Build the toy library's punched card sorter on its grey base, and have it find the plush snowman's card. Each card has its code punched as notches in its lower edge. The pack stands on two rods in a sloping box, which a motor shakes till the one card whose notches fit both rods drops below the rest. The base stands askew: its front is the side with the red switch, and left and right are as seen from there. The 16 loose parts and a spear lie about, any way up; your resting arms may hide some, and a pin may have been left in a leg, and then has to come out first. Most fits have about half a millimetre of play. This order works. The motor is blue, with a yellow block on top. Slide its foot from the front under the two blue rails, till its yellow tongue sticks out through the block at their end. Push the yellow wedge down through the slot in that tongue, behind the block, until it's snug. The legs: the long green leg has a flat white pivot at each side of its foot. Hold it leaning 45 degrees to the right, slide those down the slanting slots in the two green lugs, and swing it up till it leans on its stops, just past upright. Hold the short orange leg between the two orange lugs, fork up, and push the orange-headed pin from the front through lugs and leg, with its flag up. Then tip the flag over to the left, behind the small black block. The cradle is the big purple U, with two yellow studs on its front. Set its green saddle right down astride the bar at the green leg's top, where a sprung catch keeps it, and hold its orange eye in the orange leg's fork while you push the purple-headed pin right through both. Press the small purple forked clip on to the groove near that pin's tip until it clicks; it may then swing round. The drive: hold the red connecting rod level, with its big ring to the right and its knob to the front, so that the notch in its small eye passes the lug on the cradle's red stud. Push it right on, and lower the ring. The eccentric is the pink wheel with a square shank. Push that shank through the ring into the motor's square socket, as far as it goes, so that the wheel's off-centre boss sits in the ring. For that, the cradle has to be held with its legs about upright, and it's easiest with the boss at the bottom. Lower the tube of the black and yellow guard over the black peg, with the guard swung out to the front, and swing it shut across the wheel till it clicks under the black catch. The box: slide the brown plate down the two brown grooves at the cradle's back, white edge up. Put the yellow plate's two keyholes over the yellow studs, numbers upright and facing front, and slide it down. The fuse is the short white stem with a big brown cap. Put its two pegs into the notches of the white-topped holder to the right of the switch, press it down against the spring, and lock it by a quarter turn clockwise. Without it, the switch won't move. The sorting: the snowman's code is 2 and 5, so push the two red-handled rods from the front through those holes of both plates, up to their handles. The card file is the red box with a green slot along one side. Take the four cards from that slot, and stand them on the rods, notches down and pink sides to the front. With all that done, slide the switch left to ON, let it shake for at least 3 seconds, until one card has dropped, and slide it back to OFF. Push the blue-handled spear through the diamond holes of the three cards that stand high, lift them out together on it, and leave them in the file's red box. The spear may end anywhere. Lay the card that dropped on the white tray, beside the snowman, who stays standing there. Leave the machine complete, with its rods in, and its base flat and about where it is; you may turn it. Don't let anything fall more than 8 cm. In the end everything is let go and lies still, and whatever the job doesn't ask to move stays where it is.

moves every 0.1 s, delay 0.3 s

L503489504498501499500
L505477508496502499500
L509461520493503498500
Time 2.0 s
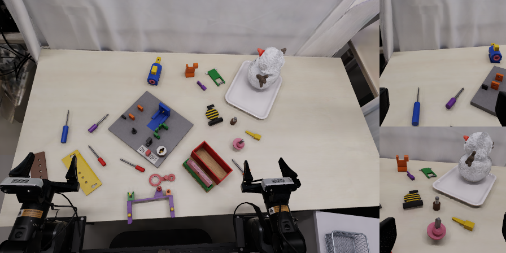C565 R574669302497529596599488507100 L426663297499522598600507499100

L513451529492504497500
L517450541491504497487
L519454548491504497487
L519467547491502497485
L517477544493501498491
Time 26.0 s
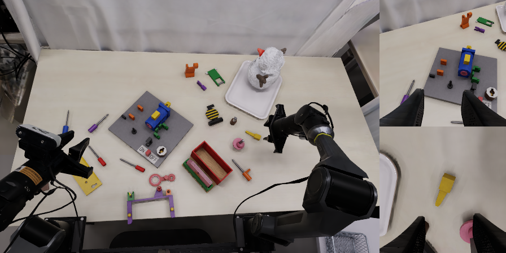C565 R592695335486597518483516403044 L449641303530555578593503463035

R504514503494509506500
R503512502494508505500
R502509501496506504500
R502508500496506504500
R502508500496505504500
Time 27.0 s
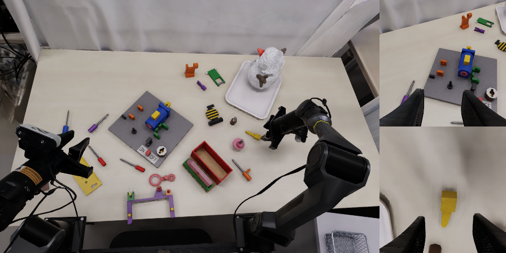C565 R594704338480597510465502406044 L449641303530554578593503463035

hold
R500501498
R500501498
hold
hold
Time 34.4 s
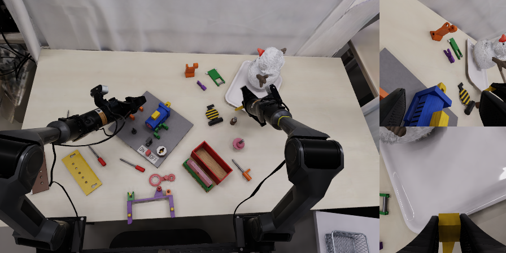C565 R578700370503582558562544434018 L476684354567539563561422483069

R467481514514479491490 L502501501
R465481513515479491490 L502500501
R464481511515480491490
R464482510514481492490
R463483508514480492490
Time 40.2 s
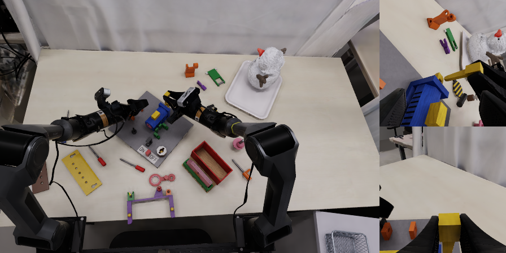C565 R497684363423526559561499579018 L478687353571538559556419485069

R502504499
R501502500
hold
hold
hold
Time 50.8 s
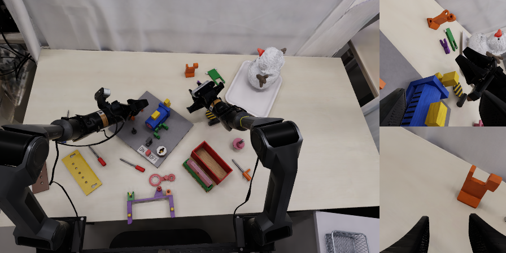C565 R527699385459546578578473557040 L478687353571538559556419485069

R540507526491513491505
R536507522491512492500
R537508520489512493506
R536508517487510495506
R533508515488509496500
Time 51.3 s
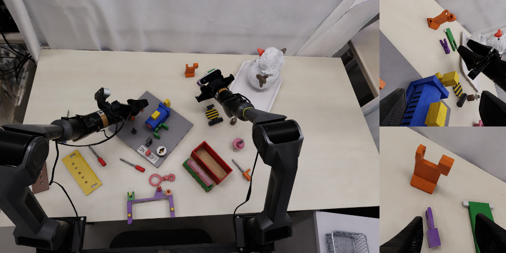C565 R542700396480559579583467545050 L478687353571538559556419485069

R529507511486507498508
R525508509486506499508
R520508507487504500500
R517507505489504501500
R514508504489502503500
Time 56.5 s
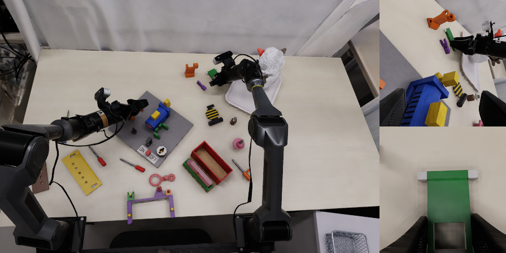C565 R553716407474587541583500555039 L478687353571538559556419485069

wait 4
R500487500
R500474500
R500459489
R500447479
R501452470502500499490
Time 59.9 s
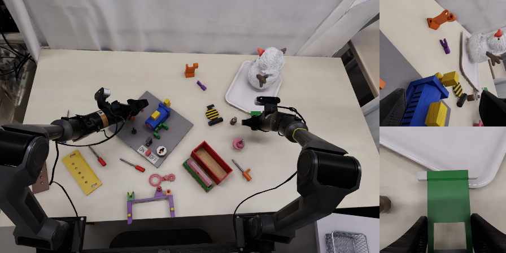C565 R590704347507591541600493498039 L478687353571538559556419485069

R514505473504508500490
R509505473504507500490
R506504473504507501490
R505505473504507502490
R504504477504506501490
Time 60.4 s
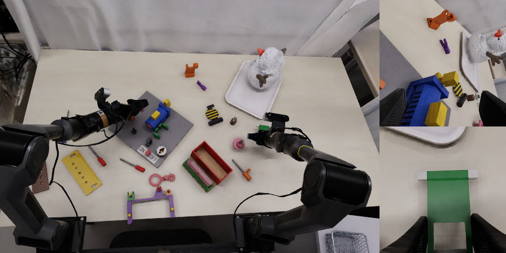C565 R595708334512590543599493486039 L478687353571538559556419485069

R504502485504505501490
R503501488504504501490
R502500490503504501490
R501500491503504501490
R500500492502503501490
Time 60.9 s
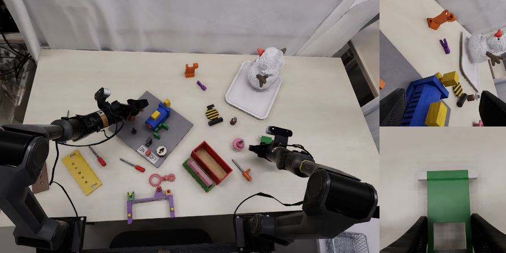C565 R596710324513589545598496479039 L478687353571538559556419485069

R501500493502502501490
R501500493502503501490
R501501493502503501490
R501501494
R502500497
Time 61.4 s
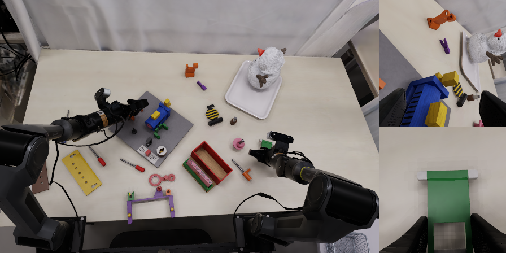C565 R596710320513588545597498476039 L478687353571538559556419485069

R502499500
R502498501
R503498501
R503499501
R502499501
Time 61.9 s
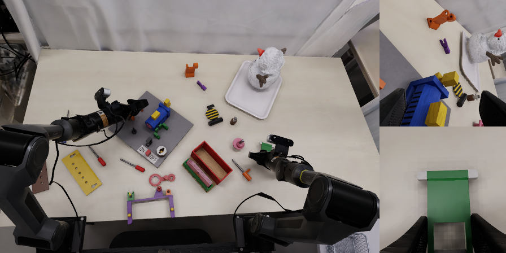C565 R595711318513588545597498476039 L478687353571538559556419485069

R502499501
hold
hold
hold
hold
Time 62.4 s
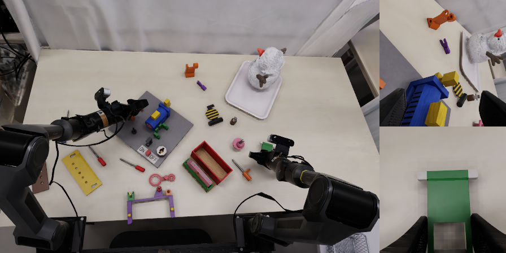C565 R596710319514588546597498475039 L478687353571538559556419485069

hold
R500504500
R500508500
R500510500499500501490
R500512499
R499512499
R499512500
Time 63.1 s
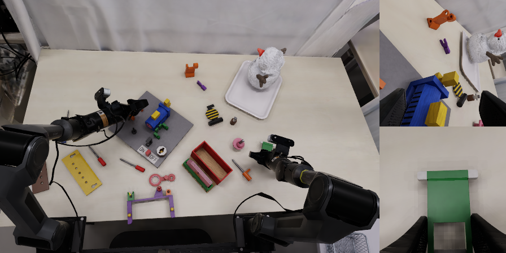C565 R596711319514587547597498475039 L478687353571538559556419485069

R499510499498500501490
R499507499
R499505498
R499504499
R499503499
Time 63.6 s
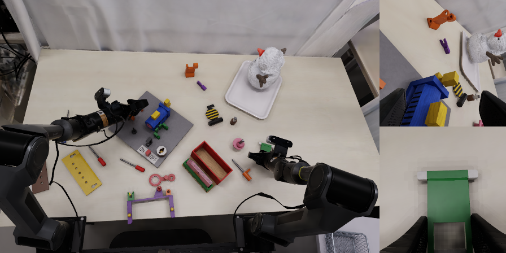C565 R596715319513588546597499475039 L478687353571538559556419485069

R500503499
R500502500
hold
hold
hold
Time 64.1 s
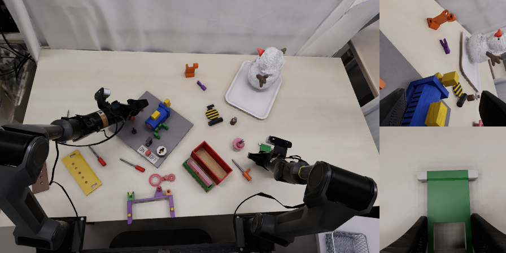C565 R596716319513588545597499474039 L478687353571538559556419485069

R500500501500500500522
R500500501500500500522
R500500501500500500518
hold
hold
hold
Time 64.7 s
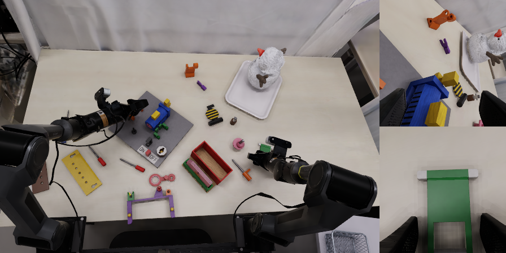C565 R596716319513588545597499474060 L478687353571538559556419485069

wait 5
R499491494
R497483489
R496480487
R495484484
R495490484
R496493486
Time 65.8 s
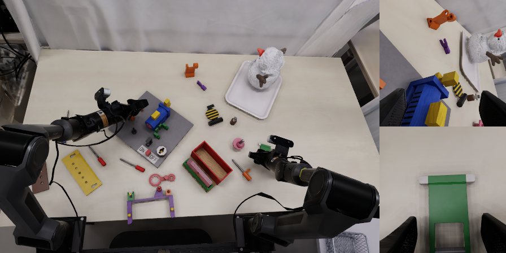C565 R596711318513587547596500474060 L478687353571538559556419485069

R498495489
R499496491
R502497493498499499500
R505496495497500498500
R518494502496503494500
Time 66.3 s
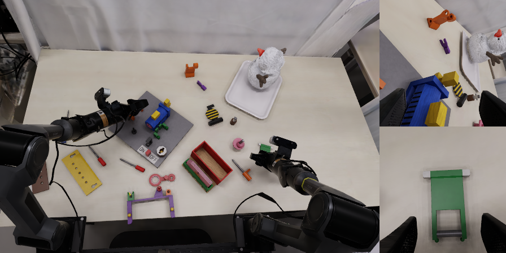C565 R595706316513588546596499473060 L478687353571538559556419485069

R531491511496505490500
R540490515493507487500
R543493512490509486500
R533496505491508489500
R523499502487506494505
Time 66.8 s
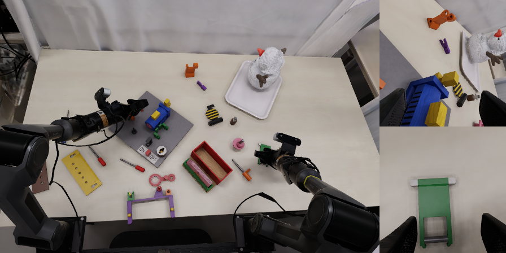C565 R602704319522588542595491469060 L478687353571538559556419485069

R517502500483506498505
R505506500479504504500
R494508498478502509500
R480509499480498514500
R473508501483496517500
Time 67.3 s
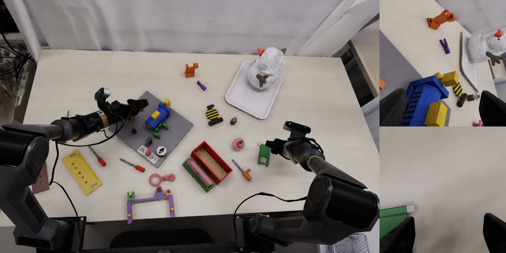C565 R614703322533591523590477462064 L478687353571538559556419485069

R478505501489496513500
R479503501492496511500
R481502502494497510500
R482501503495496509500
R484501502496496508500
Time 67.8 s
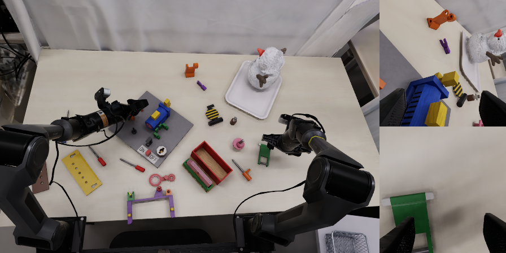C565 R606705323516599504594486468064 L478687353571538559556419485069

R488501500497497506500
R490501500497498505500
R490501500497498505500
R489500501497497505500
R489500501498497506500
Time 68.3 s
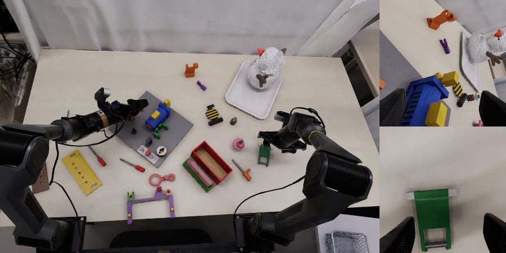C565 R601706325507600501596494472064 L478687353571538559556419485069

R490500501498497505500
R493500499498498503500
R496500498
R498500498
R498500498
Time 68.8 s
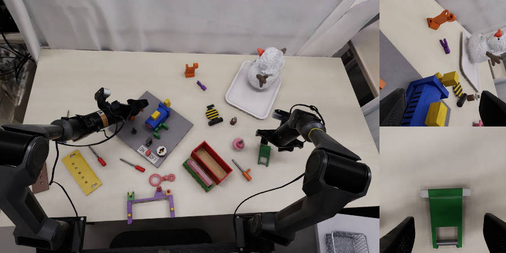C565 R598706326501600499597499474064 L478687353571538559556419485069

R498500498
R498501498
hold
hold
hold
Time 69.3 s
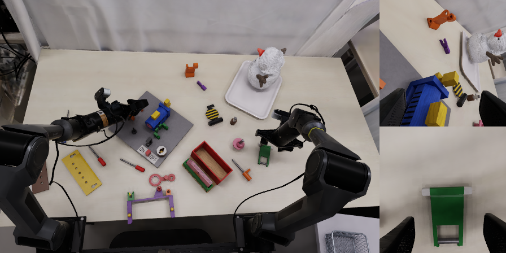C565 R598706325500600498597499475064 L478687353571538559556419485069

hold
R500509500
R500516500
R501518500501500499500
R500517499
R500515499
R500514499
R501511499
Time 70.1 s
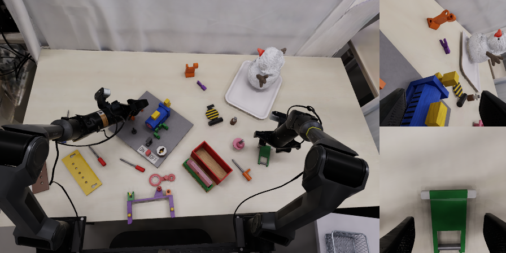C565 R597710325500600498597499475064 L478687353571538559556419485069

R501510498
R500510498
R500511498
R500510498
R501507498
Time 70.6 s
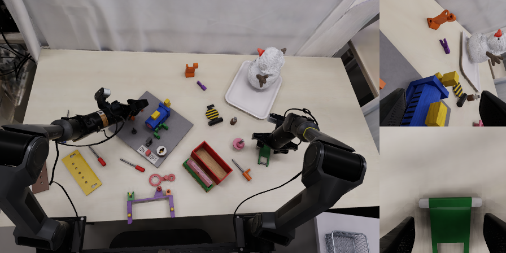C565 R597714326500600498597499476064 L478687353571538559556419485069

R501504498
R500503497
R500502497
R500502498
R501502498
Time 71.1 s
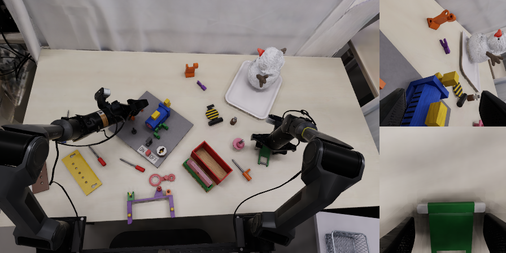C565 R597716326500600498597499476064 L478687353571538559556419485069

hold
hold
hold
hold
R501500500500500500460
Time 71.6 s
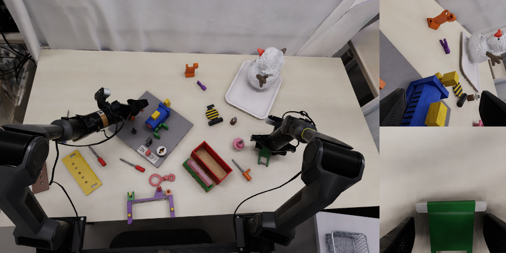C565 R597717325500600499597499475064 L478687353571538559556419485069

R501499500500500500460
R500500500500500500460
R500500500500500500462
R500500500500500500462
R500500500500500500462
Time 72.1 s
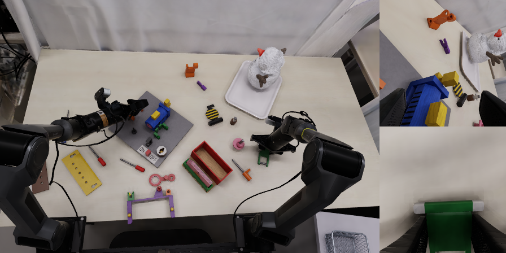C565 R597717325500600499597499475039 L478687353571538559556419485069

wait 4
R500487500 L505493502504499500500
R499475500 L511485505508498500500
R484460500501505504490 L518471508514496500500
R470450501503510508490 L523458510520495500500
R455450503504514513490 L525448509523492500494
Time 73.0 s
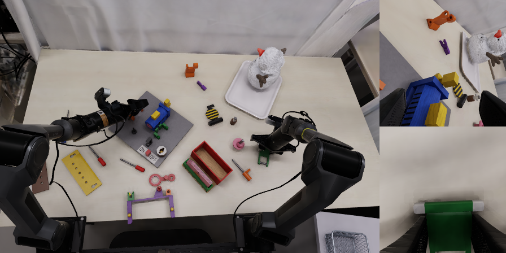C565 R597713324500600498597499475039 L480685354570536562556419482069

R445454504505517517490 L524443507524490500494
R448465507504516517490 L521445503522489500487
R453474510503515516490 L517449500519488500489
R461480511503513514490 L513456498515489500495
R462482513503514514490 L511458493513488500489
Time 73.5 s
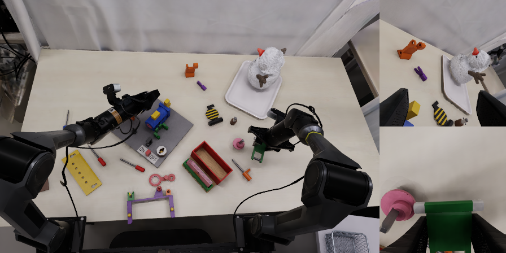C565 R582698324486599503590514460039 L490668357564517575559427466058

R461482515502515515490 L510458489512487500489
R467484514502512513490 L507466489509489500495
R465482515502513514490 L505469484506488501488
R461480516501514516490 L505470479504487501488
R468482514501511513490 L504477483503490501495
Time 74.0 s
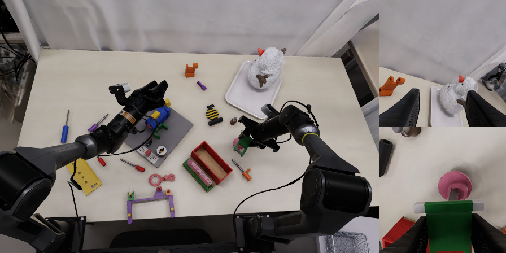C565 R568693328470595508577529443039 L496652354552503585565435462043

R467480515501512514490 L502483479499491501500
R463478515500513516490 L502486473497491502500
R470481512500510513490 L502490478497493502500
R470480513500510514490 L505499474495496505500
R468479513499511515490 L508506469493498508500
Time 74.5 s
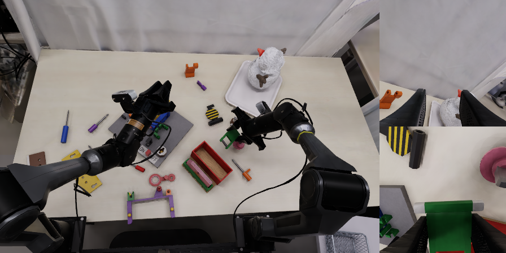C565 R555689332456589513560540431039 L498643345540501592571437470032

R470480512499510514490 L509507469493499508500
R467477513498511516490 L511513473496503512500
R464474514497513518490 L513518477498506514500
R460471515496514520490 L513518480500507514500
R459469515494515521490 L512517483501507513500
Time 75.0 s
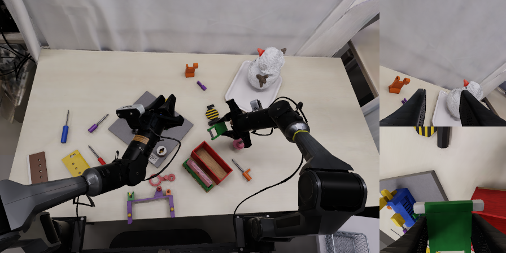C565 R543683335442580518539546421039 L502645333536512592579443476032

R460468514494514522490 L507512489500505508500
R461468514493514522490 L504509494500503505500
R464468513493513522490 L503507497499502503500
R468470512493512520490 L502505497
R475474511495509516490 L502505497
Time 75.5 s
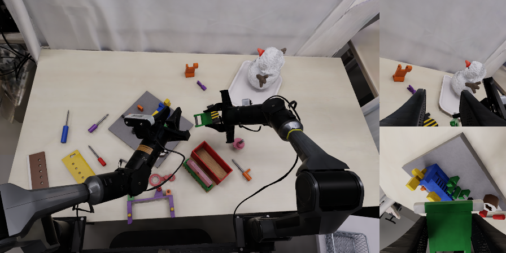C565 R528674339428565524511544411039 L505648329540515590583453471032

R479477509496507514490 L502505498
R482479509497506512490 L501504498
R484481508497505511490 L501503498
R486482507497504509490 L501502499
R489484506498504508490
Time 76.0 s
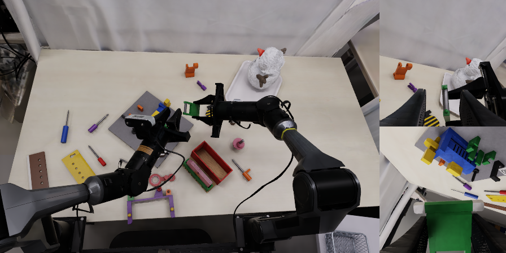C565 R520667341420554527493536407039 L506649328541517590584454471032

R490485505499503507490
R490485505499503507490
R489485505499503507490
R490485505499503507490
R492486505500502506490
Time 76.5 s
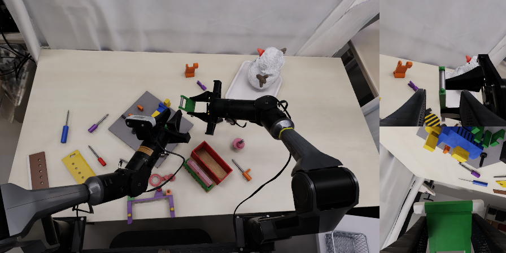C565 R517664342418550529487532406039 L506650328541517590584454470032

R494488504500501505490
R496490504501501504490
R496490503501500503490
R496490503501500503490
R496491503
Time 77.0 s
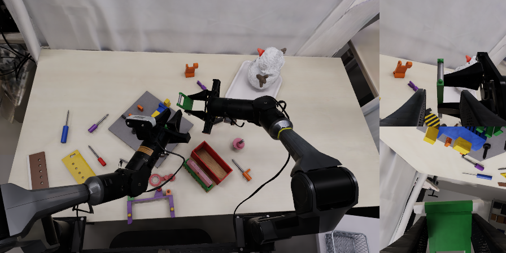C565 R515663343417547530483530406039 L506650328541517589584454470032

R496492502
R497495500
R498497499
R499499499
hold
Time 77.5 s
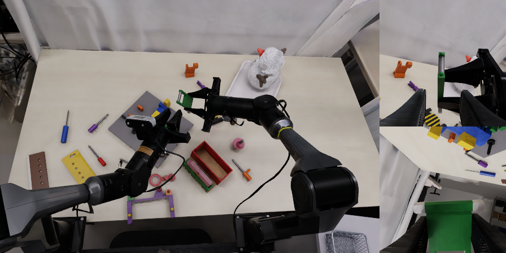C565 R515661344416545531482530406039 L506650328541517589584454470032

hold
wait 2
L503502508
L506504515501499499500
L508503517
L507500517501499497500
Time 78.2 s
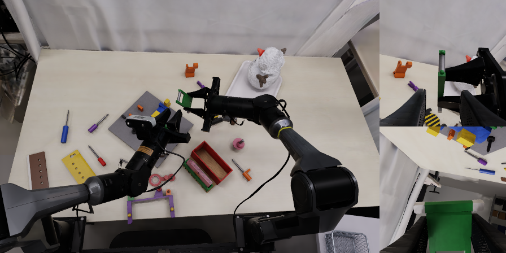C565 R514661344416545530482530406039 L506651329541517589584455470032

L506497515
L506496513
L505496510
L505496509
L504497509
